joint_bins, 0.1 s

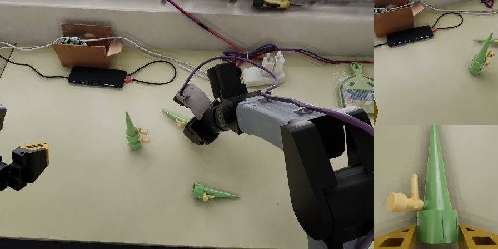R joints 22 119 75 -17 -19 -29, 422 22 23, 30 48 -82, 84 -55 -1, 27. L joints 52 65 51 -47 57 56, 259 317 215, 82 -31 -47, -34 -94 1, 93. Camera 1 7 699, 53 4 -84, 8 -100 0

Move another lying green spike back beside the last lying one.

125 121 123 122 126 124 7 128 128 128 128 128 128 255
